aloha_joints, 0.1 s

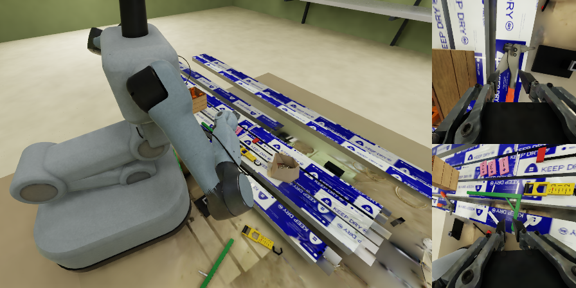R joints -41 49 -34 117 93 -41 43, 306 23 223, 19 47 -86, 47 -81 -34, 17. L joints 123 -30 -58 -96 10 4 52, 169 529 153, 10 -10 -99, -94 -33 -6, 42. Camera -43 -671 973, 29 64 -71, 91 -41 0
[2.152, -0.529, -1.012, -1.682, 0.179, 0.074, 0.909, 0.42, -0.719, 0.848, -0.591, 2.047, 1.631, -0.714, 0.745, 0.17]

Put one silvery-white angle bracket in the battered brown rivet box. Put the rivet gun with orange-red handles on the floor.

[2.164, -0.475, -0.956, -1.688, 0.241, 0.166, 0.922, 0.42, -0.486, 0.976, -0.902, 1.963, 1.585, -0.727, 0.754, 0.17]
